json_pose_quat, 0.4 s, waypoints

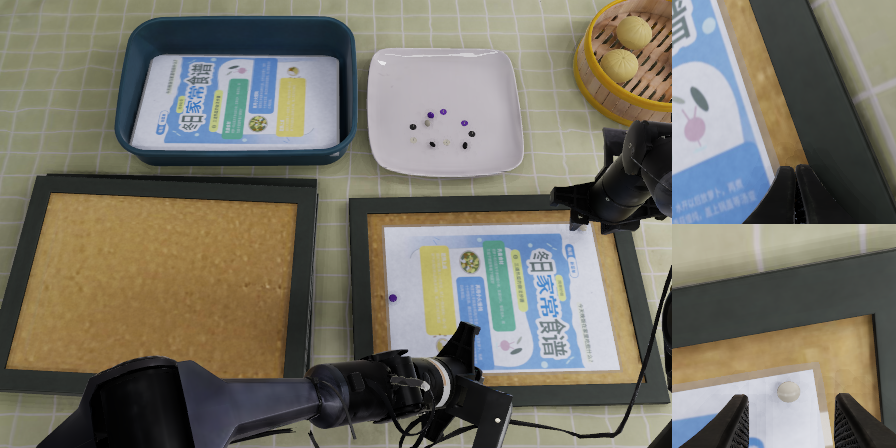R 390 -351 41, 6 -1 -100, -12 -99 0, 35. L 171 -179 25, 20 -55 -81, -86 30 -41, 0. Camera 3 -7 866, 41 1 -91, 2 -100 0
{"right": {"position": [0.390, -0.351, 0.041], "rotation": [0.004, 0.998, -0.062, 0.032], "gripper": 0.035}, "left": {"position": [0.171, -0.179, 0.025], "rotation": [0.065, 0.510, -0.804, 0.298], "gripper": 0.000}}

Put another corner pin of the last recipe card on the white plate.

{"right": {"position": [0.389, -0.350, 0.031], "rotation": [0.000, 0.997, -0.074, 0.038]}, "left": {"position": [0.170, -0.175, 0.018], "rotation": [0.061, 0.513, -0.808, 0.284], "gripper": 0.001}}
